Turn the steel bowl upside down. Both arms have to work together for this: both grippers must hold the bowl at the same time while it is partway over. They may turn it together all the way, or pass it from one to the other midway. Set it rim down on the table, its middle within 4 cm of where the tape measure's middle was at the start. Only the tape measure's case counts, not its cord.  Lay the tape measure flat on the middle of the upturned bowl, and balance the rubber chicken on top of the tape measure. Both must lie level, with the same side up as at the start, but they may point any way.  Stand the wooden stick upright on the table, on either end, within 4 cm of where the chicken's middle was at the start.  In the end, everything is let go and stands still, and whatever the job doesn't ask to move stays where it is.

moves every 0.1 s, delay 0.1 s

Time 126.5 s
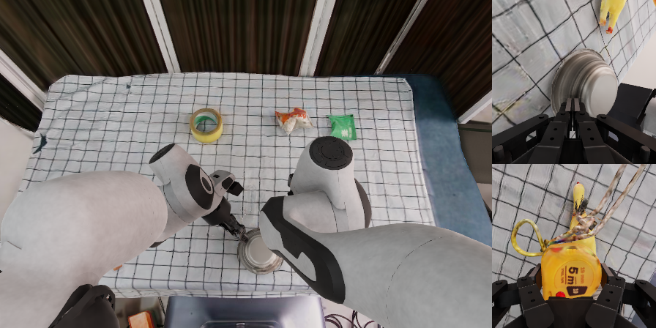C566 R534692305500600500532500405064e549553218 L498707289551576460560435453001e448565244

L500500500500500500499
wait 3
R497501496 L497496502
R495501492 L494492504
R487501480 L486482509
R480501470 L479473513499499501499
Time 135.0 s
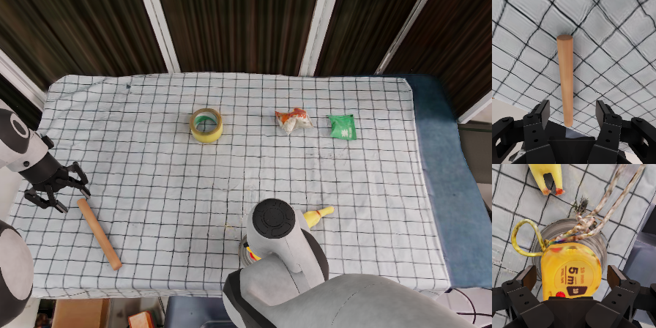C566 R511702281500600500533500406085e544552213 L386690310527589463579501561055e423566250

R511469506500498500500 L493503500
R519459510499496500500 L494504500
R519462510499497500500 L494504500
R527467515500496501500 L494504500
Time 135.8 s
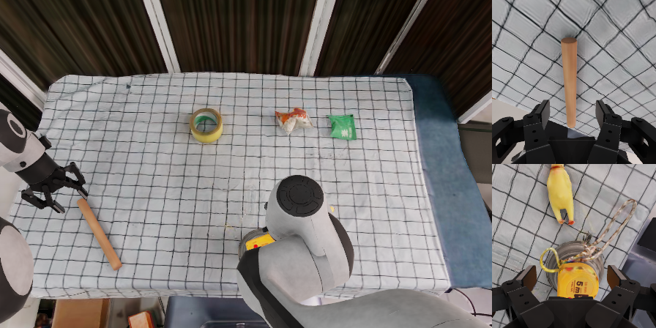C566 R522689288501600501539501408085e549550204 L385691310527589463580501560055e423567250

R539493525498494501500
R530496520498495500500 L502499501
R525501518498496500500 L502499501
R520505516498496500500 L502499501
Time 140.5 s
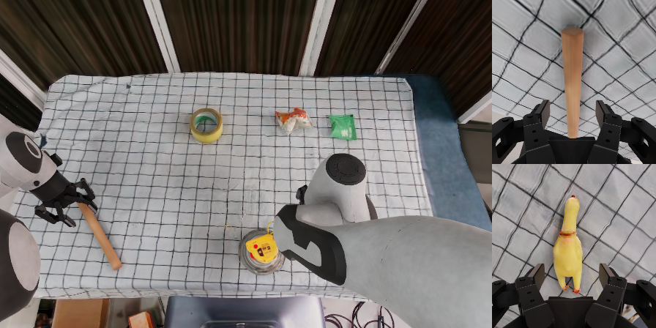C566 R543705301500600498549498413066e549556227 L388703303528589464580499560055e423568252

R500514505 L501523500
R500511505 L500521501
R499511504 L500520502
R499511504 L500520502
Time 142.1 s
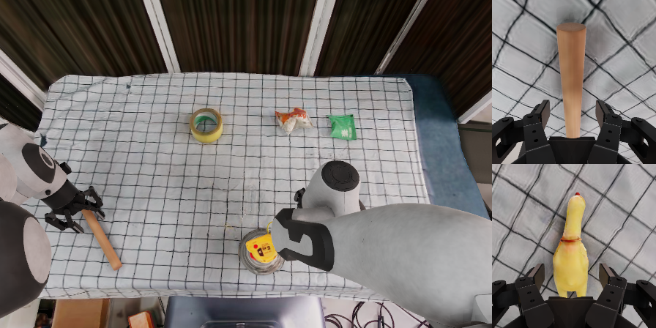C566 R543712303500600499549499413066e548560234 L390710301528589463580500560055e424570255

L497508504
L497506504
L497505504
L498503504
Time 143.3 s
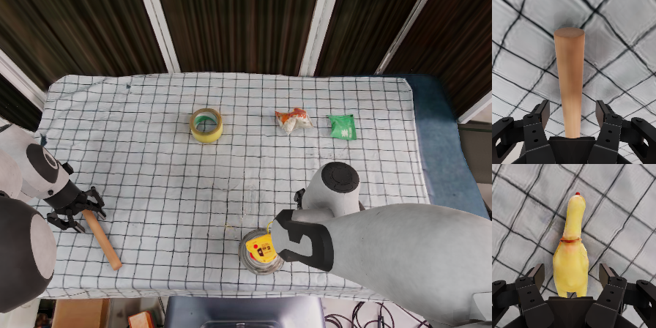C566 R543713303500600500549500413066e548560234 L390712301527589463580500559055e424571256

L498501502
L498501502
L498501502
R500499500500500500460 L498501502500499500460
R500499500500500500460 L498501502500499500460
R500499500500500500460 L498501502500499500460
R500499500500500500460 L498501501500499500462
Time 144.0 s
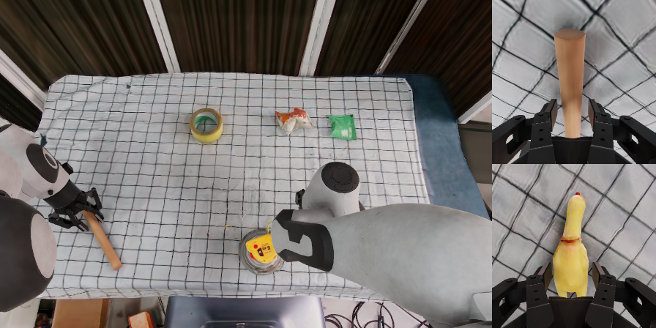C566 R543713303500600500549500413042e548560234 L390712301527589463580500560031e424571256

R500499500500500500464 L499501501500500500477
R500499500500500500467 L499501501500500500477
R500499500500500500467 L499501501500500500477
R500499500500500500467
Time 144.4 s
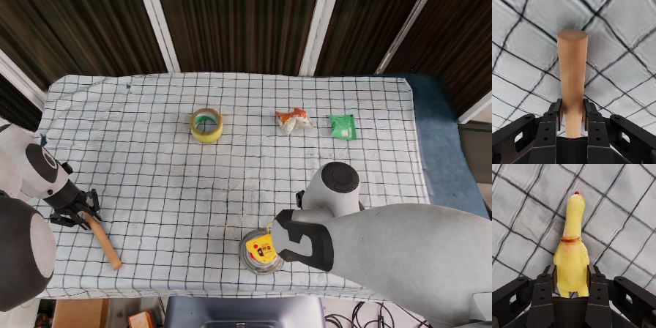C566 R543713303500600500549500413032e548560234 L390712302527589464580500560023e424572256

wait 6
L499500501
R500498500 L499498501
R500491500 L501491501500501499490
R499484499 L502484501
R497469495 L508475500502505495490
R495456489 L514467499504508492490
R491449481 L520465498506510490490
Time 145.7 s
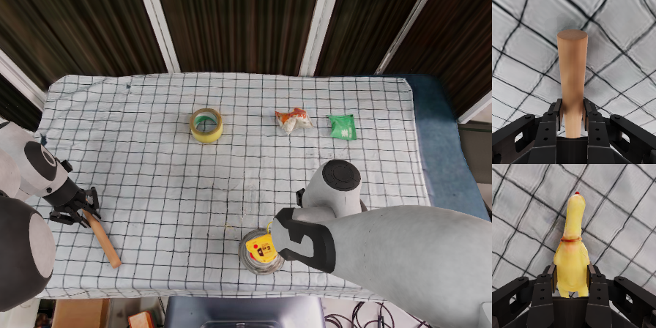C566 R543710303500600500549500413032e548559231 L390710303528589464581498558023e424571256

R487447474 L523466497507511489490
R485449469 L525469495507511488490
R481455465 L527473493508511487490
R479460464 L527476492508511487490
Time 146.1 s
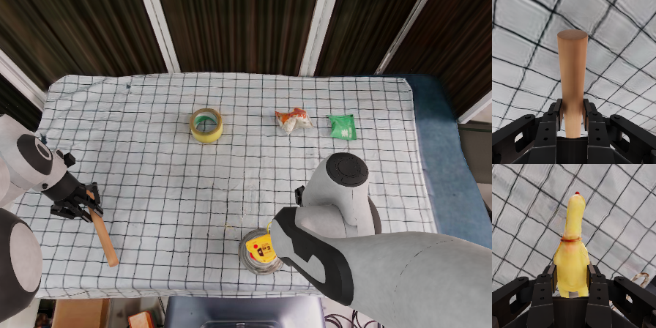C566 R539696299498600500550501413032e550553217 L394704305532589466587487548023e423568252

R477463464 L528477491508511487490
R484474472 L522480491506507490490
R481479474 L523480491507507490490
R476482474 L524479492508509489490
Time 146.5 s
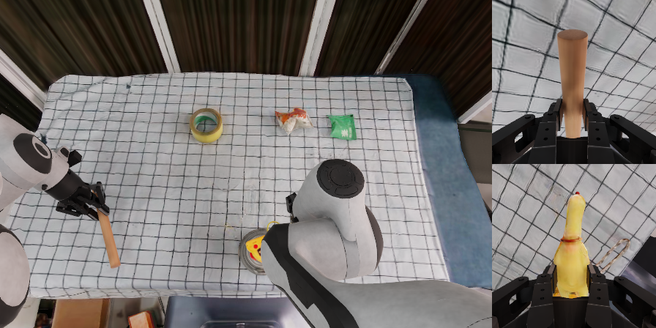C566 R531685291498600500550501413032e552549202 L400701306538587469590474536023e423566249

R471484472 L526477492509510488490
R463490473 L528476492509511488490
R459495475 L528475492510511488490
R461500478 L527475491510511488490
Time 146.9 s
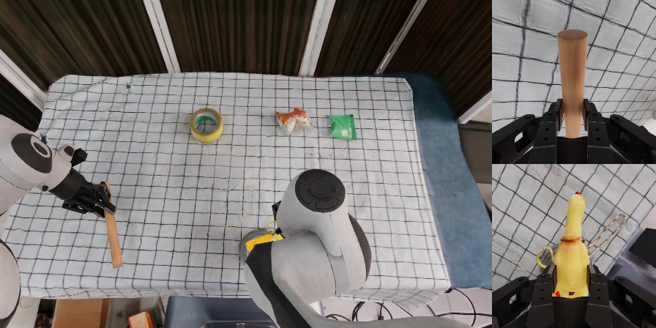C566 R521682284499600500550501414032e551549196 L406699307543586472590462523023e422564247

R462509482 L530474491512512487490
R464517487 L533473491514514486490
R473523493 L536472491515515485490
R480529498 L537471491516515485490
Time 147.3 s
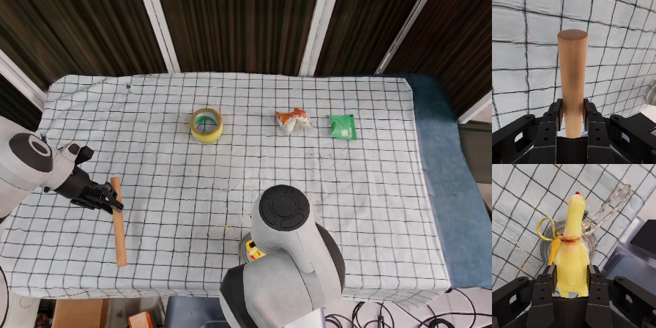C566 R511684280500600501551501414032e550549196 L414695308550583477586449504023e422562243

R489530501 L537470491517515485490
R494529503 L536470491517515485490
R496524503 L536470491518516486490
R497519503 L536471491518515486490
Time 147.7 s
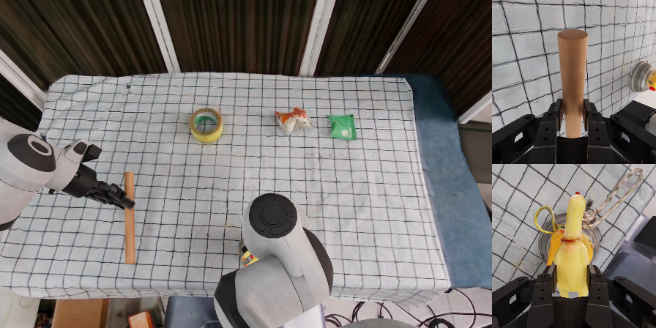C566 R509689279500600500551501414032e548549201 L422691309557580481578440484023e422560240

R497513503 L536471491519515487490
R498509504 L536471490519515487490
R498506504 L535471489520515487490
R498506504 L535471489520514487490
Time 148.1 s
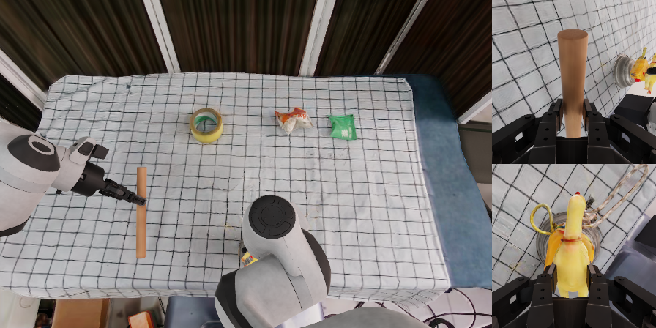C566 R509692279500600500551500414032e547550204 L431686310565575487566436460023e423558236

R498506504 L535471489521513488490
R498506504 L535472489521513489490
R498506504 L535472489522513489490
R498506504 L534472489522513490490
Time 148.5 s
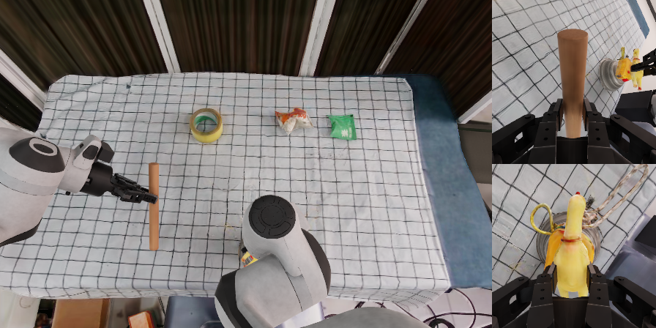C566 R509692279500600500551500414032e547550204 L441681311572569493551440438023e424556233

R498505504 L534472489522513490490
R498505503 L534472489522512490490
R498503503 L535472489523512491490
R499501503 L536473489523511491490
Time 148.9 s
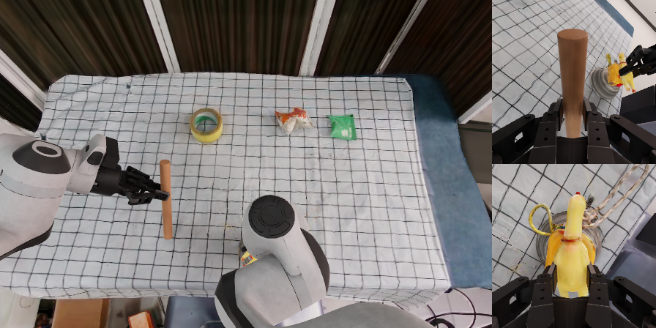C566 R509693279499600500549500413032e546550205 L451675313579562499535454418023e425554229

R499500503 L536473489524511492490
R499500503 L536473488524511492490
R499500502 L527478487517508495490
R499500502 L525479487515507495490
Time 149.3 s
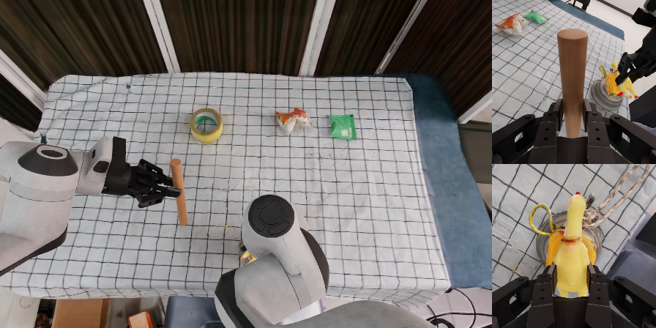C566 R509693280499600500549500413032e546550205 L458671314583556504525471408023e425553226

R499500502 L524480488515506496490
R499500502 L524480488515506496490
R499500502 L519483486510505497490
R499500502 L517484486509504497490
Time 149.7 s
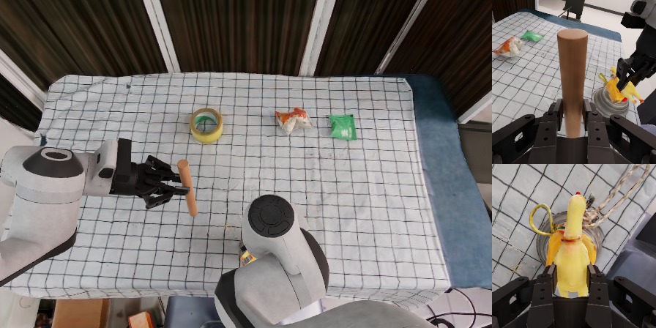C566 R509693280500600500549500413032e546550205 L464668314586551508518485403023e426553225

L516485487508503497490
L516485487509503497490
L516485487508504497490
L515486486507503498490
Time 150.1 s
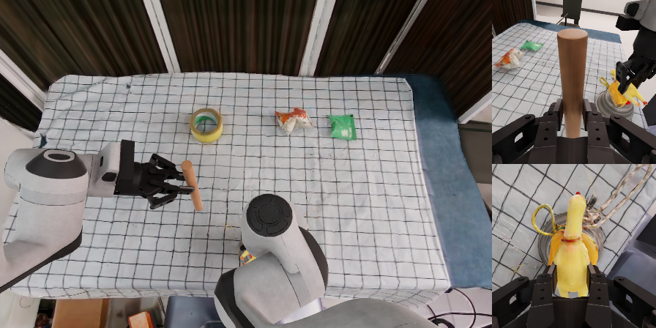C566 R508693280500600500549500413032e546550206 L467666314587549510515493401023e427552224

L515485486507503498490
L515485486507503498490
L512486486505503498490
L510488486503502498490
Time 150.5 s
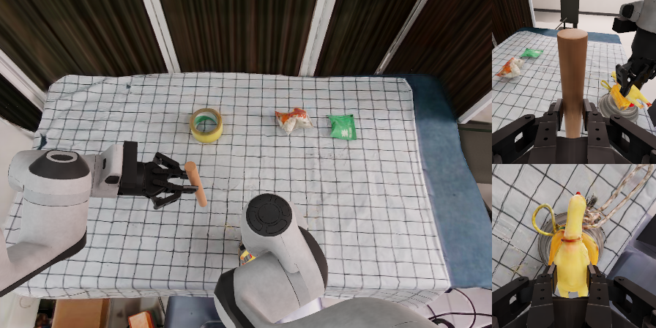C566 R508693280500600500549500413032e546550206 L469665315588547510513498401023e427552223

L508489486
L508489486
L508489486
L508489486
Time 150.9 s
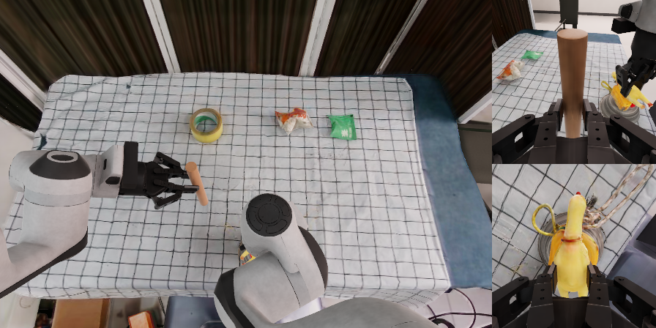C566 R508693280500600500549500413032e546550206 L469665314588546511512499401023e427552222

L506490487
L503492490
L500495494
L499498498
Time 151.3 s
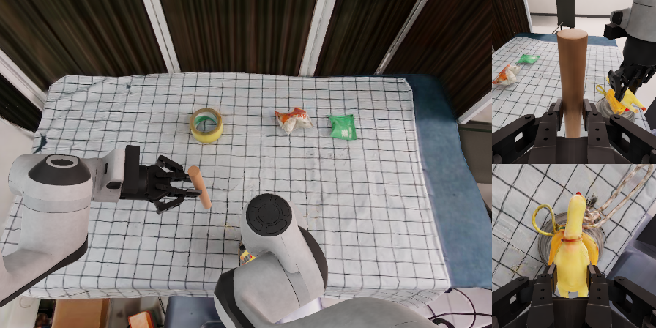C566 R508693280500600500549500413032e546550206 L471662311589545510511500401023e427551219

L498500501
L499502503
L500503503
L500503503
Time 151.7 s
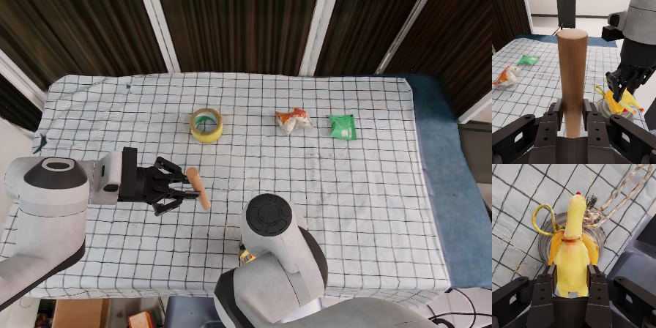C566 R508693280500600500549500413032e546550206 L471661310589545511512500401023e427551218

L500503503
L500503504
L500502504
L500502504
L500502504
L500502504
L500502504
L500502504
L500502504
L500502504
L500503504
L500503503
L500504502
L500504502
L500504502
R500500500500500500535 L506505506
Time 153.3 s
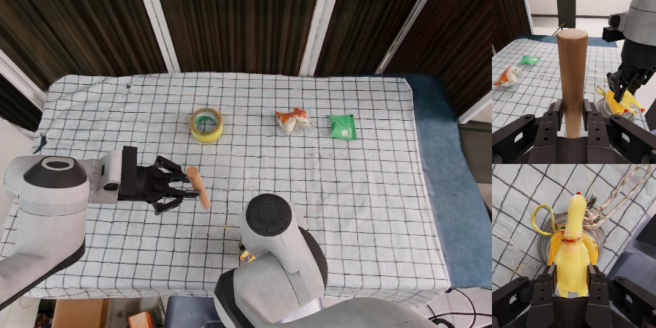C566 R508693280500600500549500413032e546550206 L471661311589545511512501401023e427551218

R500500500500500500535 L511506510
R500500500500500500535 L523507518
R500500500500500500527 L533510524
R500499500500500500516 L531512524
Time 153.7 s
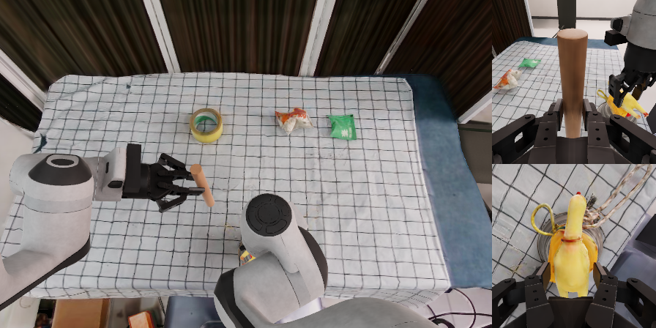C566 R508693280500600500549500413058e546550206 L474661313589544511512501401023e428551219

L535514525498500502490
R500497500 L537515525498499502490
R500496501 L540515527498499502490
R500496501 L533513522
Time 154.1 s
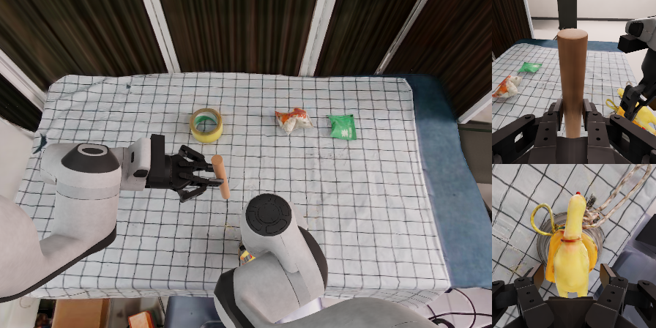C566 R508693280500600499549499413068e546550206 L485662318589544510511501401023e431553225

R501490500 L535513519
R502484499 L537513517
R504478498 L542513517
R504478498 L534512513
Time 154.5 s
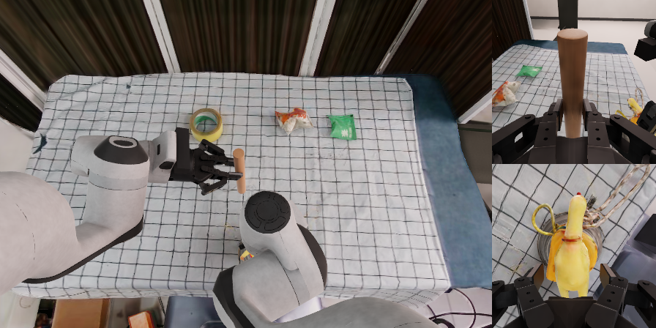C566 R508692280501600498549498413068e546550204 L498664323589544510511501401023e434555231

R509471496 L537512509
R514466494 L538513506
R518461492 L543513504
R516467492 L535512503
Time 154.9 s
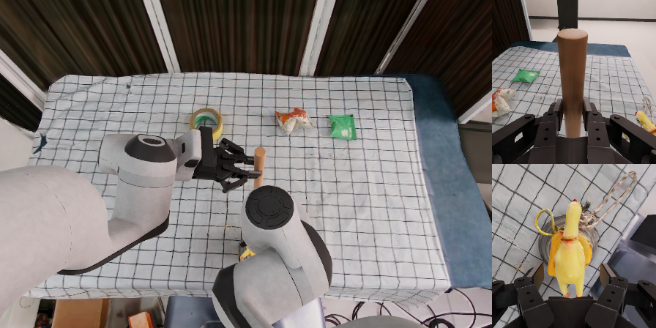C566 R511684280502600498548497412068e549549198 L509666324589544510511500401023e438557234

R522467489502498502500 L536512499
R528469485502498502500 L537512495
R534468482501498502500 L540513492
R530474484501499502500 L533511493
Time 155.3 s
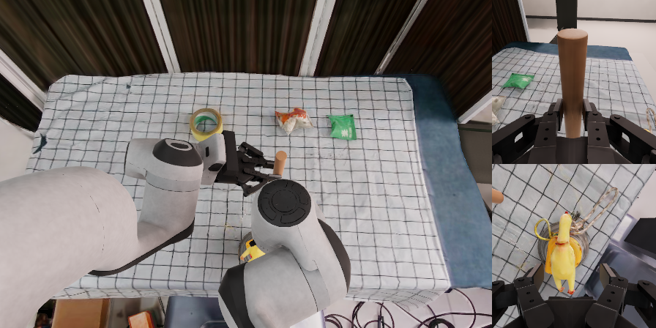C566 R515676278502600498548498412068e553549188 L519668322589544509511499401023e441558235

R533474483502499502500 L533512488
R537475482502498502500 L533512485
R540476481502498502500 L534512482
R536479484502498502500 L529511484
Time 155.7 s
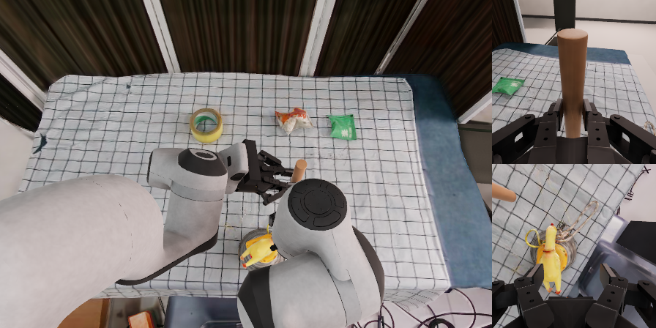C566 R524668275501600498548497412068e558551177 L530670317589544509511498401023e445559235

R533482485503498501500 L525511484
R529486486503497501500 L519510486
R527490487503497501500 L516510488
R524492488502497501500 L513509489
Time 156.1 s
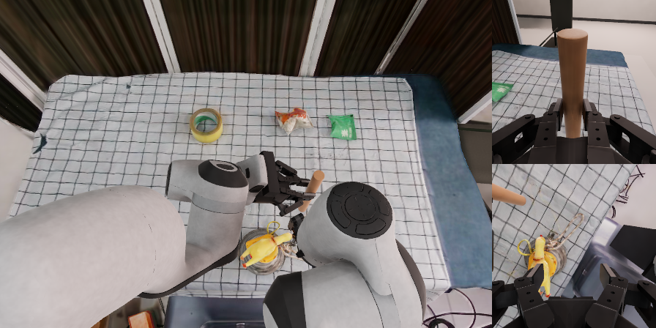C566 R533662271501600498548498412068e561554166 L539671311589544509511498401023e448559234

R521494489502498501500 L511509490
R517495491502498501500 L508508492
R515496492502498501500 L506508493
R514497493502497500500 L505508494
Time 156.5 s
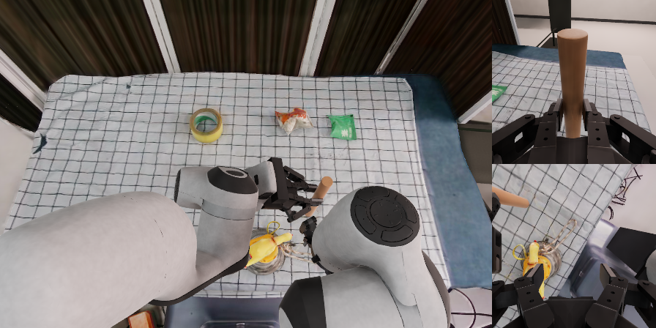C566 R537661270500600498547498412068e562555162 L543672308589544509511498401023e449559234

R514498493502497500500 L505508493
R514498493502497501500 L505508493
R513498493502498501500 L504508493
R510498493502498501500 L502507495
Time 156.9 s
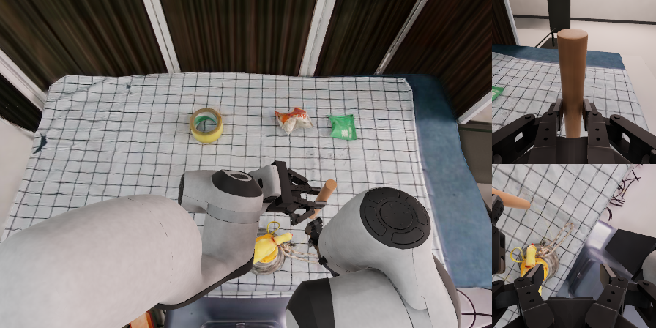C566 R539660269501600498547498412068e562556160 L545672307589544509511498401023e449559234

R508499494502498501500 L500507497
R506500495502497501500 L499506498
R506501495502497501500 L498506499
R505501495502497501500 L498506499
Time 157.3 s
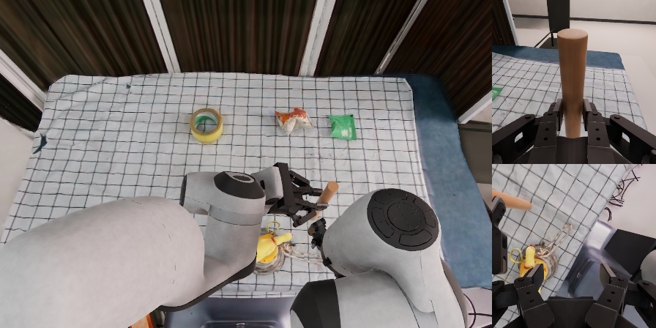C566 R540659269501600498547498412068e563557159 L545672306589544509511498401023e450559234

R505501495502498501500 L498506499
R505500496502498501500 L498506499
R505500496502498501500 L498506499
R505500496502498501500 L499505498
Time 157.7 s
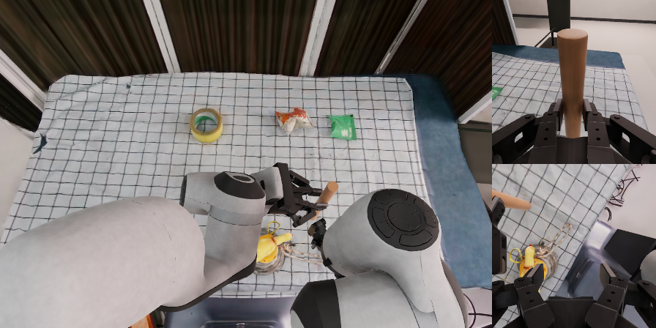C566 R540660268501600498547498412068e563557159 L545673306589545510511499401023e450559234

R505500496502498501500 L499504499
R505500496502498501500 L499502500
R505500496502498500500 L498501501
R503500497 L498500501
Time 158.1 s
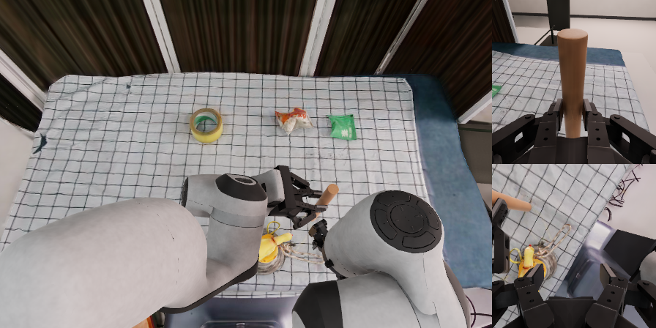C566 R541660268500600498548498412068e563557158 L545674305588546510511499401023e450559234

R501500498 L498500501
L498500502
L498500502
L499500502
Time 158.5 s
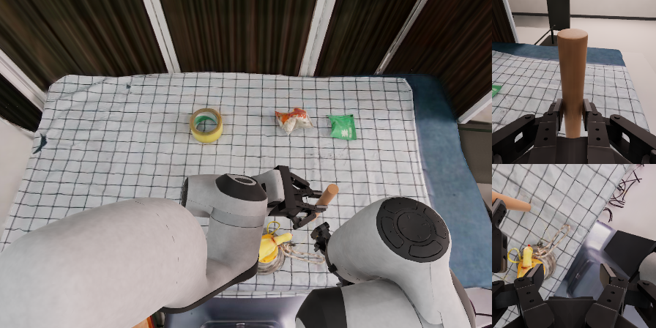C566 R542659267500600499549500413068e563558156 L545674305588546510511500401023e450560234

L499500502
L499500502
L499500502
L499500502
L499500501
L499499501
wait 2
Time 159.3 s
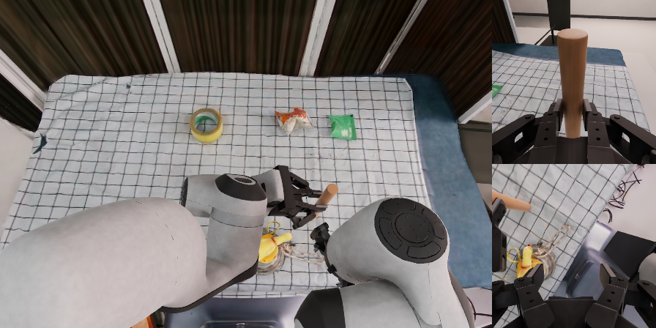C566 R542659267501600500549499413068e563558156 L545674306588546510512500401023e450560234

hold
L499501501
L499503501
L499507500
L500509500
L500508500
L501509500
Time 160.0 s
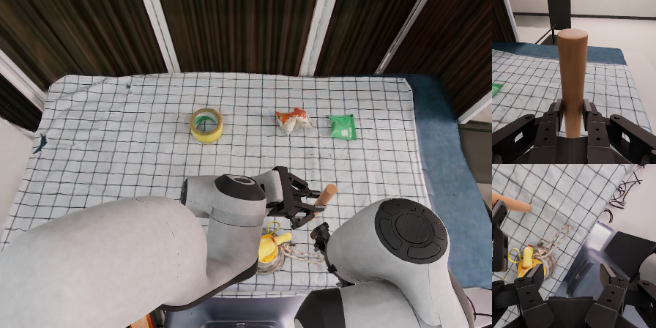C566 R542660267500600500549500413068e563558156 L545676306588546510512500401023e450560235

L501508501
L502506501
L502506502
L502505502
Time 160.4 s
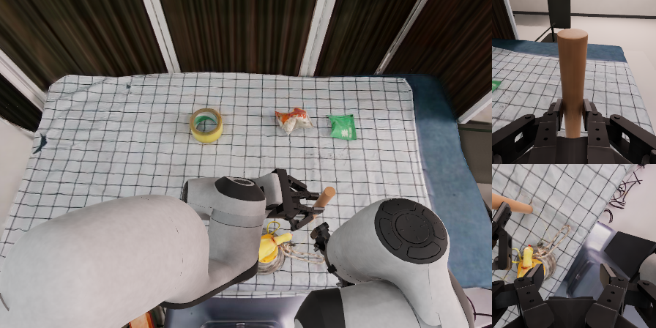C566 R542660267500600500549500413068e563558156 L544678305588546510512500401023e451561236

L502505502
L502505502
L502505502
L502505502
L502505502
L502505501
L501505501
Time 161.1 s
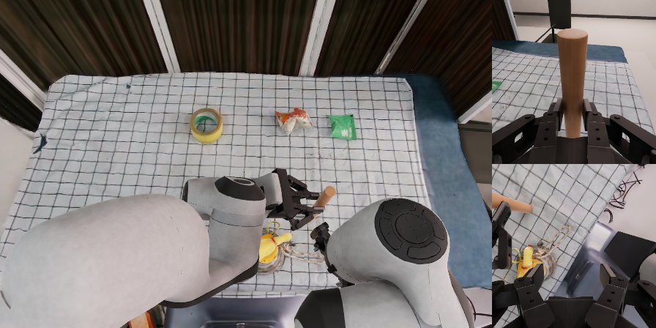C566 R542660267500600500549500413068e563558156 L545678306588546511512500401023e451561236

L501505501
L501505500
L501505500500500500540
L501505500500500500540
L501505500500501500540
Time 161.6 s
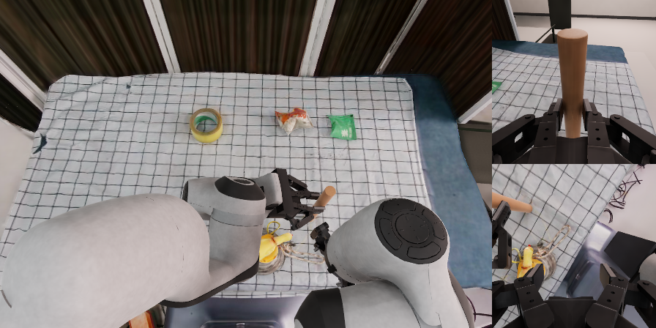C566 R542660267500600500549500413068e563558156 L545678306588546511512500401033e451561237

L501504501500501500537
L501500502500500500524
L501497502500500500512
L501496502
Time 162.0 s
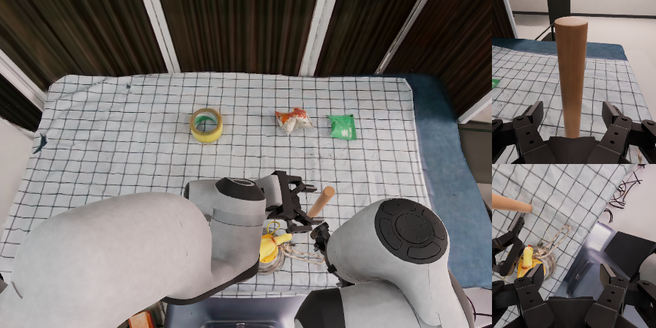C566 R542660267500600500549500413068e562558156 L545680305588546510512500401070e451562238

L501496501
L501496501
L501496501
L501496501
L501496501
L501497501
L500498500
hold
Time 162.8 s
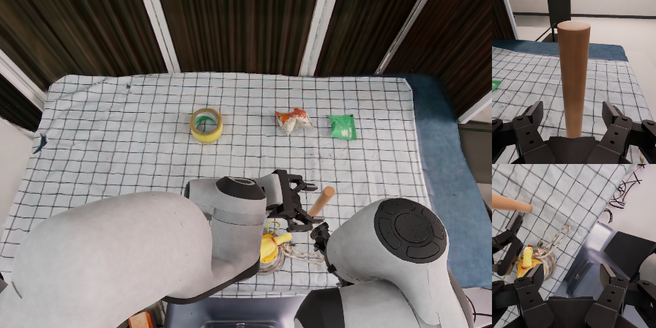C566 R542660267501600500549500413068e562558156 L545679306588546511512500401070e451562238

L497498499
L495497498
L487493497
L479489496
L466480495
L455471493
L449464491
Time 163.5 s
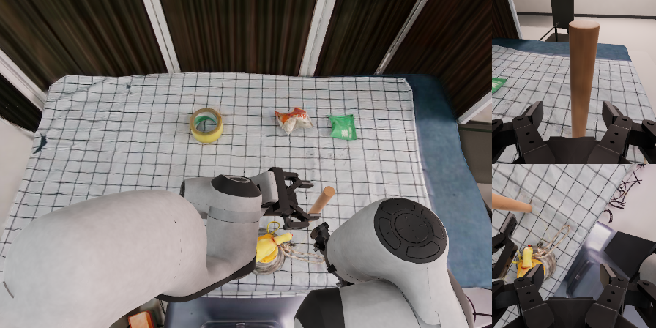C566 R542660267501600500549500413068e562558156 L541679308588546512513501401070e450561237

L448461489
L456465488
L466471486498502500500
L478481485497503500500
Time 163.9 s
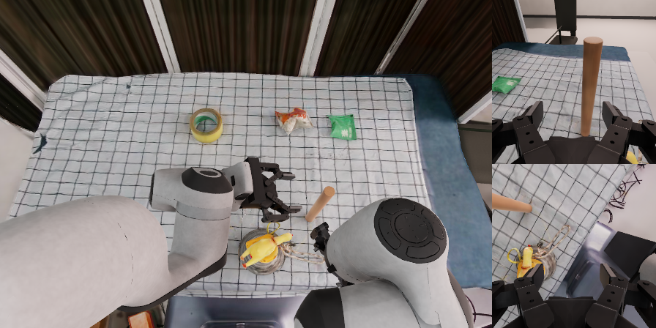C566 R542660267501600500549500413068e562558156 L528669311588545514514502401070e443556230

L487488484497503501500
L492493484497503501500
L493495485497503501500
L493495486497503501500
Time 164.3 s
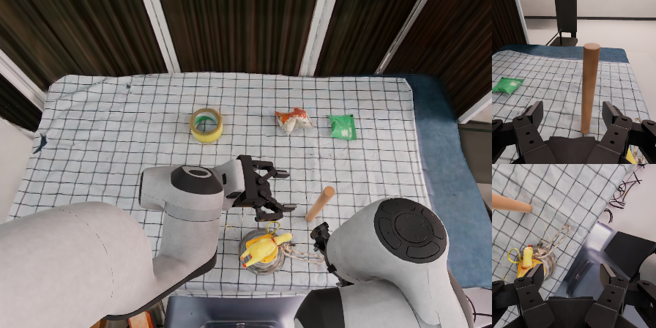C566 R542660267501600500549500413068e562558156 L526668310588545513514502401070e442555227

L493495486497503501500
L494495487497503501500
L494495487497503501500
L494494487497503501500
L493494487497503501500
L493494487497502501500
L493494487497502501500
L493494487497502501500
L493494487497502501500
L493494487498502501500
L493494487498503501500
L494494488498502500500
L495494490
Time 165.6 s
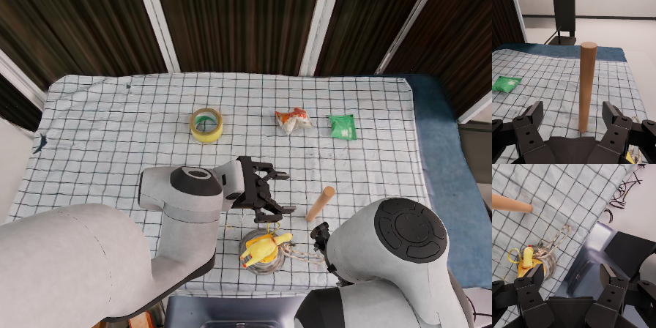C566 R542660267501600500549500413068e562558156 L526668309588545512513502401070e442555227

L495495491
L495495492
L495495492
L495495492
L495496493
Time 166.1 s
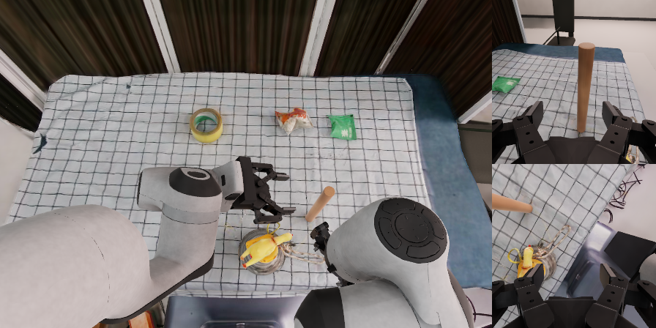C566 R542660267501600500549500413068e562558156 L526667308588545512513501401070e441554226

L497496494
L499498496
L500499498
hold
